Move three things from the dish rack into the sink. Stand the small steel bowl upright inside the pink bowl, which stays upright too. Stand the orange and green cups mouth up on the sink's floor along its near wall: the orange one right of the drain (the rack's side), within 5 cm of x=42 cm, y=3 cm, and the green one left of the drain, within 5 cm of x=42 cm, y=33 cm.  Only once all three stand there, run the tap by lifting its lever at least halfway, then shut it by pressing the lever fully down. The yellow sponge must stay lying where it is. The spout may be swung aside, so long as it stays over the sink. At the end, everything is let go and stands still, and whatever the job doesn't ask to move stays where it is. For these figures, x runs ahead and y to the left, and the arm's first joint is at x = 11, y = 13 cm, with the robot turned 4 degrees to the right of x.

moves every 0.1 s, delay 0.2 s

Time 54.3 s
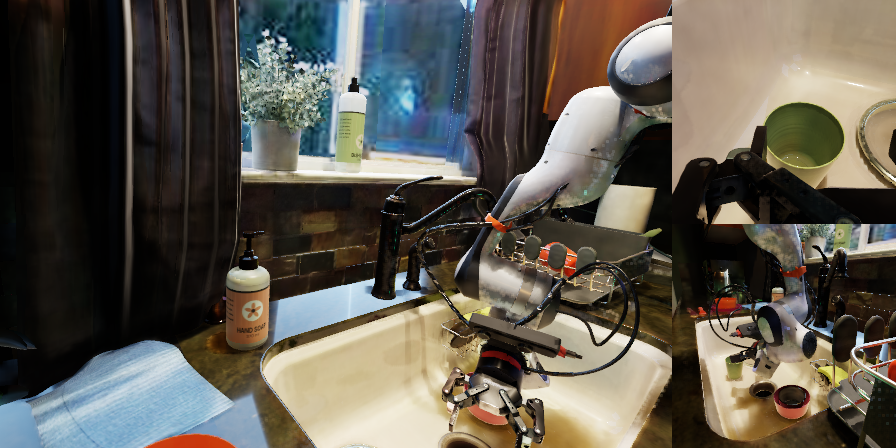C512 R559604357450541424417503556088e615465373

R543401517496509471500
R544404518496511469500
R544408518496513468500
R548414522495516466500
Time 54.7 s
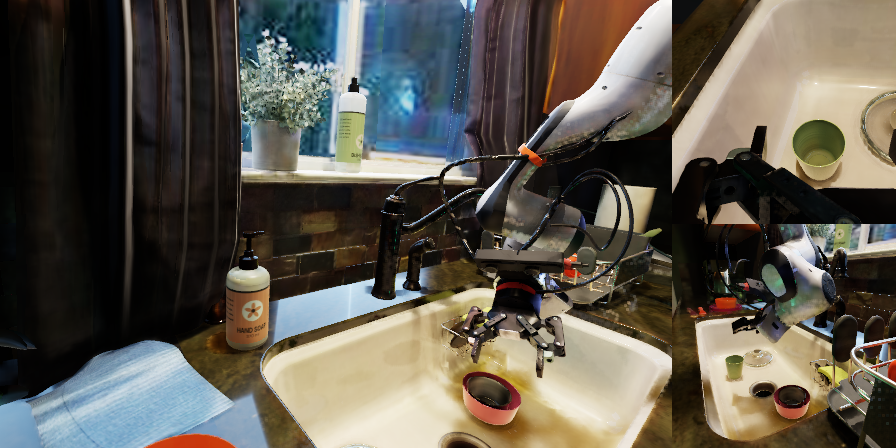C512 R568577367456551426425524561088e624445355

R552420526494518464500
R557429533493522462500
R561436540492525460500
R565446547491529459500
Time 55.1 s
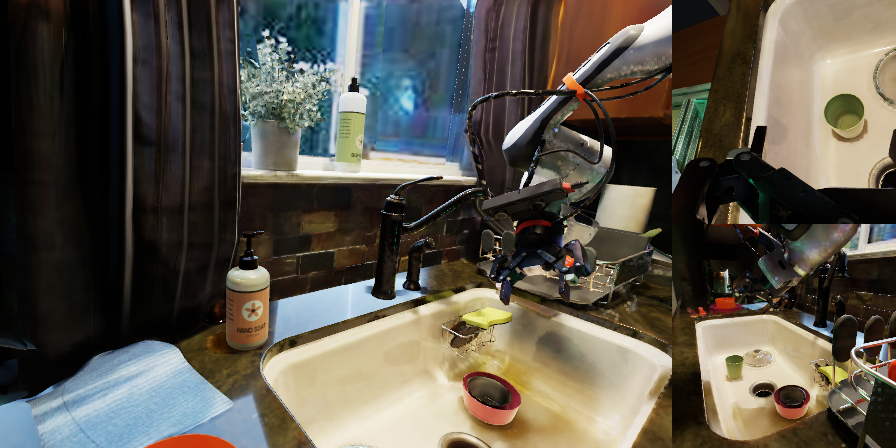C512 R580554376463562430447547570088e633434338

R567454551491531458500
R569461554490534457500
R569465555490535457500
R569469557491536458495
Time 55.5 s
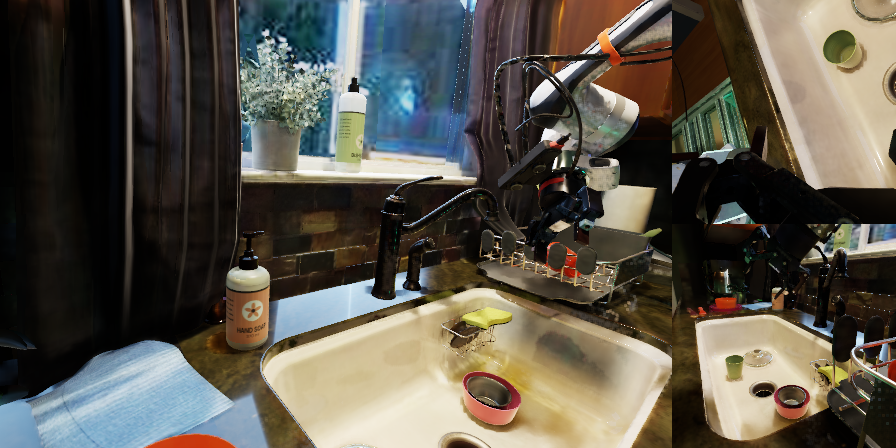C512 R598539391470571437492564576088e638432332

R568472560491536459495
R568478563492535462500
R568481565493534463500
R567487568494533466500
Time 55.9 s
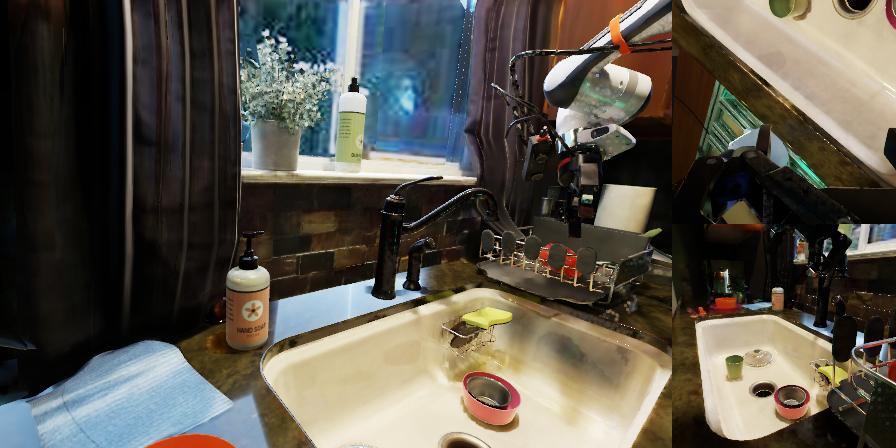C512 R618530409477579444544560567083e640433337

R566492569495531468500
R565498571496529471500
R564502573497527473500
R557516572497524476500
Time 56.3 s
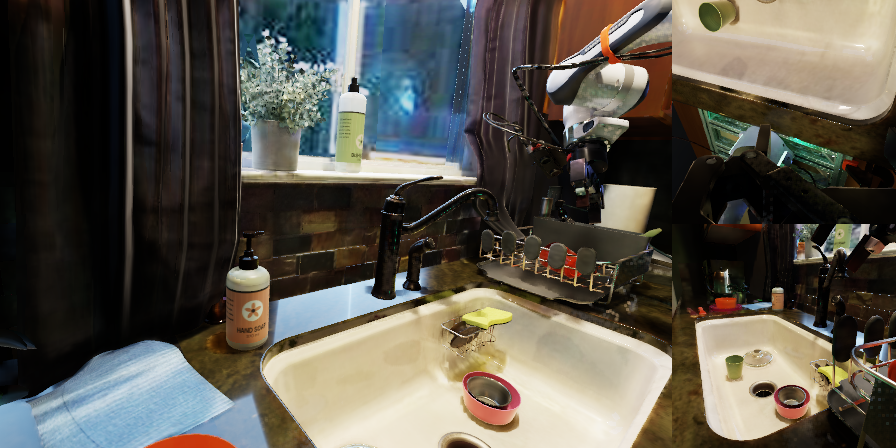C512 R636527429485585449579541545083e640439349

R551528570498522478500
R532544554497515484500
R515554539496509489500
R503548526497505493500e489539534
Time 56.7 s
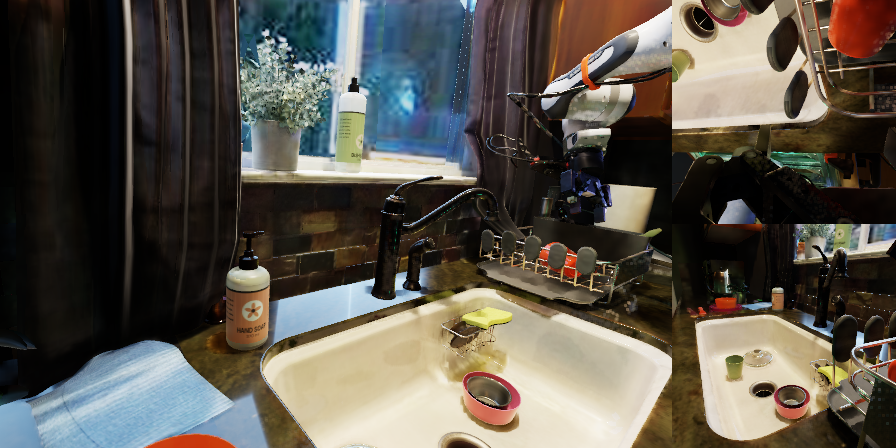C512 R652533449491588453594523524083e640450366

R498538519499504496500e488530524
R498518513500504497500
R499503508501503498500
R501494506
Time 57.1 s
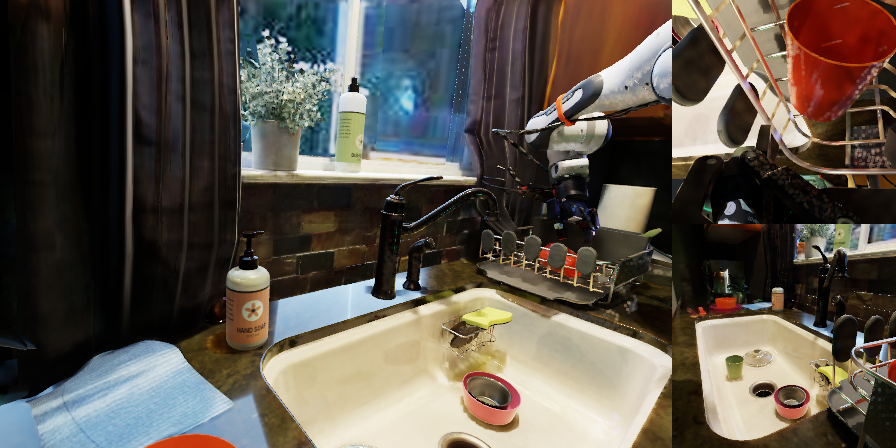C512 R653550456495587451597517520083e638460376

R502492504
R502493503
R502494501
R501495501
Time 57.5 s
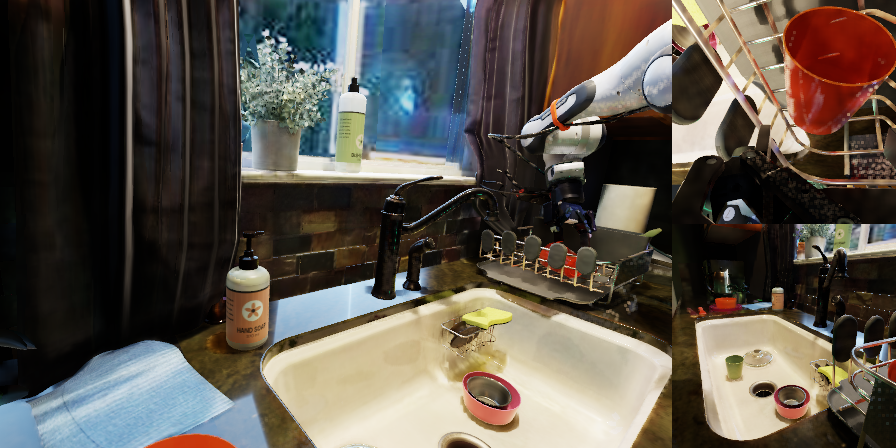C512 R653551458496587451597516520083e637462377

R501495501
R501495501
R501495501
R501495501
R500495501
R499496500
R499498499
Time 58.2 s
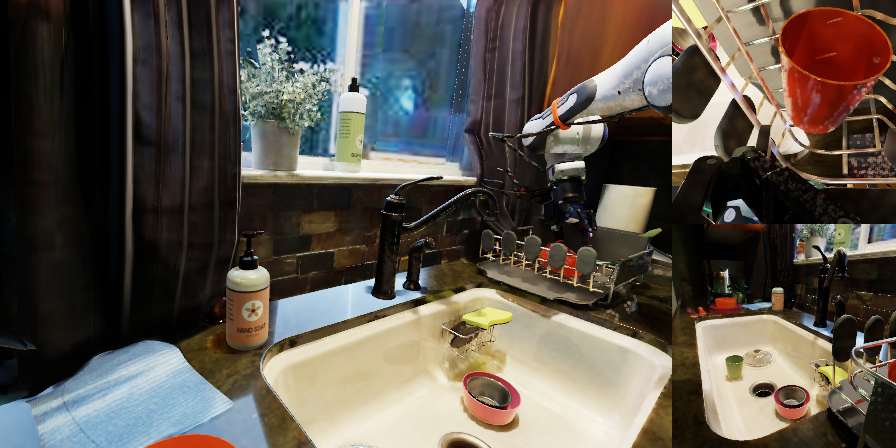C512 R653550458495587452597516519083e637462377

R499498498
R499499497
R499499497
R499499497
R499499497
R499499497
R499499497
R499499497
R498508499
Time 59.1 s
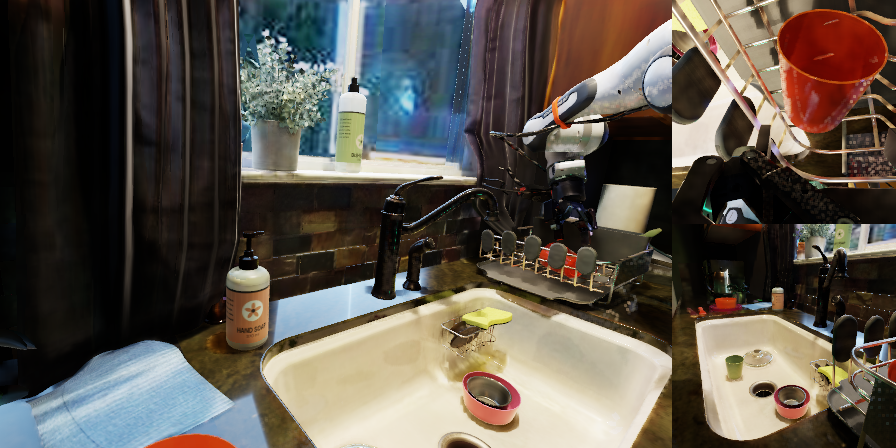C512 R653550459495588452597515518083e637462377

R498517501501502501500
R497524503
R498528505
R498529507e491511507
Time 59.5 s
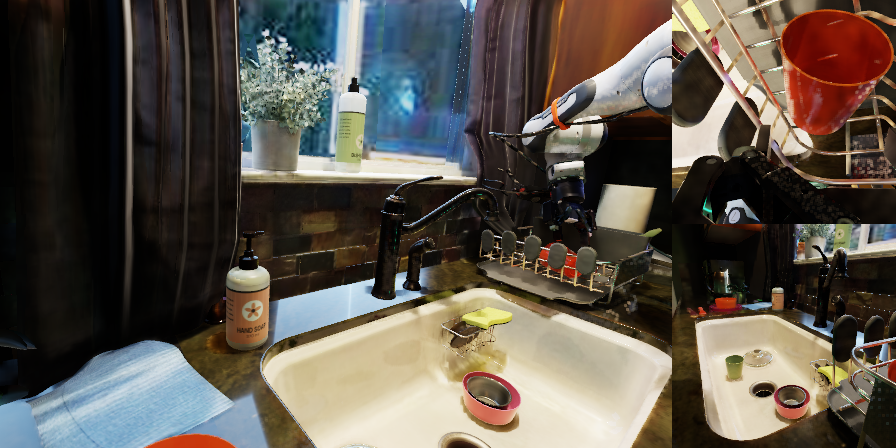C512 R653551458494587452597516517083e636463378

R497528508e489512507
R498526508
R498524509
R501517508502498500500
